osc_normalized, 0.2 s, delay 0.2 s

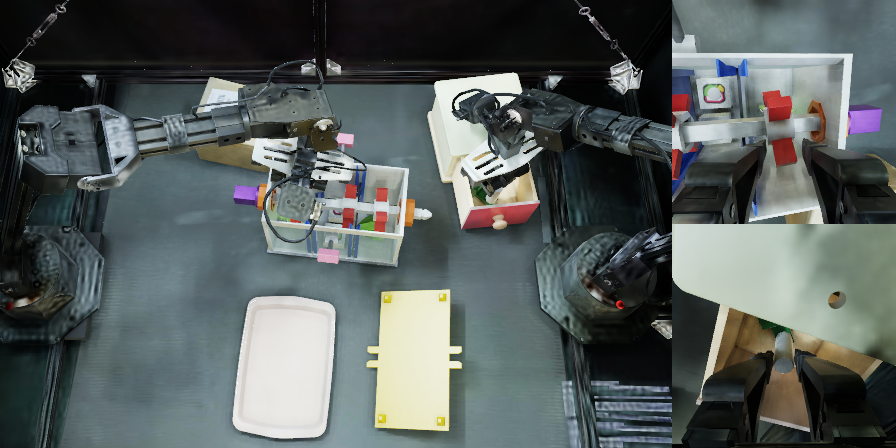R 163 -303 71, -7 -4 -100, 48 -88 0, 19. L 140 38 118, -7 21 -98, 13 97 20, 31. Camera -308 -24 1066, 37 0 -93, 0 -100 0

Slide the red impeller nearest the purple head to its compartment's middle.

[-0.013, 0.005, -0.002, -0.006, -0.003, -0.228, 0.84, -0.001, -0.013, 0.163, 0.000, 0.000, 0.000, 0.00]
